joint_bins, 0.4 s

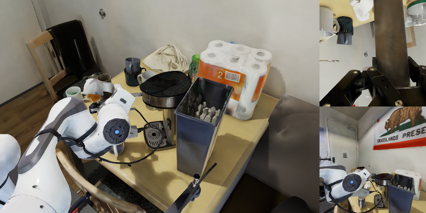R joints 53 -74 -92 -158 -27 154 -68, 458 -17 290, 51 73 -46, -82 58 2, 47. Camera 11 -627 936, 58 46 -68, 62 -78 0

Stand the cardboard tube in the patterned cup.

131 128 118 129 124 133 123 19
